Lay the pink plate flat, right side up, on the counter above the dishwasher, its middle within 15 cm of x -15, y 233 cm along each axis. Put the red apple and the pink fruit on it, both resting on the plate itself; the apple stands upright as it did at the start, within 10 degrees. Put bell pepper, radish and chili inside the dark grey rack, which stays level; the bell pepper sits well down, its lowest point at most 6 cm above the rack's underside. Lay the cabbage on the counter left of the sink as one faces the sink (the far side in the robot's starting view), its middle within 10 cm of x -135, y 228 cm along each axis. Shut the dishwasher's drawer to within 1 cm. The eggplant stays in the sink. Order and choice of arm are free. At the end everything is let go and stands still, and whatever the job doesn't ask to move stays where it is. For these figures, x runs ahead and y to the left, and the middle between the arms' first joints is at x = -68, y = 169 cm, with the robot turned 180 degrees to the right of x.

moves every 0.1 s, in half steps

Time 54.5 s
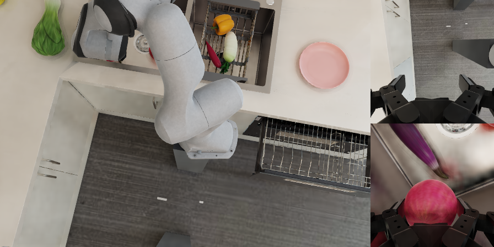C578 R427845402477597501575518436077e477689367 L410745203500600502598500481085e526659180

R588430505493508498490
R612420507492508499490
R615422508490508497490
R618430508490508497490
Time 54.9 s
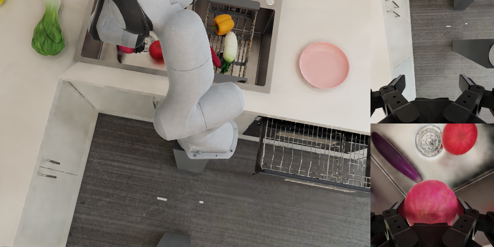C578 R450829404479598497570513430077e490673359 L410745203500600502598500481085e526659180

R619434507489508495490
R626444507489510495490
R631452510489510495490
R631460506492510496490
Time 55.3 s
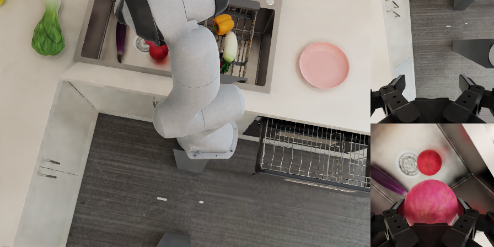C578 R476817406481598491564506423077e501663349 L410745203500600502598500481085e526659180

R632466505492510496490
R634470501494510495490
R634474501494510495490
R635478495496510495490
